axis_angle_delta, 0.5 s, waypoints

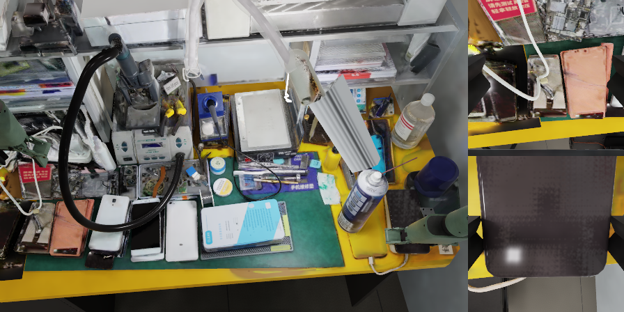R 379 -419 39, 20 2 -98, 7 -100 0, 75. L 415 453 177, 2 0 -100, 4 -100 0, 75. Camera 12 -50 941, 52 6 -85, 11 -99 0

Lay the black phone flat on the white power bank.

right position: 0.3 0.2 -0.7; rotation: 0.06 0.01 -1.00 1.0; gripper: 6.6
left rotation: -0.80 -0.60 0.00 0.1
